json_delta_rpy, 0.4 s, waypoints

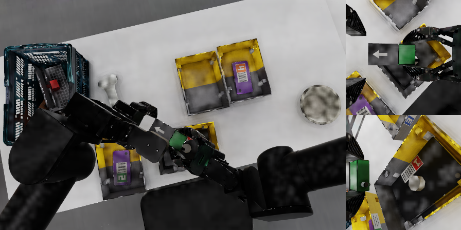R 386 11 130, 53 43 -73, -71 69 -11, 50. L 444 90 203, -9 -24 -97, -71 70 -11, 70. Camera 384 24 853, 11 -2 -99, -25 -97 -1

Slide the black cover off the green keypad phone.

{"right": {"position": {"x": -0.3, "y": 0.1, "z": 0.3}, "grip": 0.08}, "left": {"position": {"x": -3.1, "y": -7.2, "z": 0.0}, "rotation": {"roll": -0.7, "pitch": 1.2, "yaw": 0.4}}}
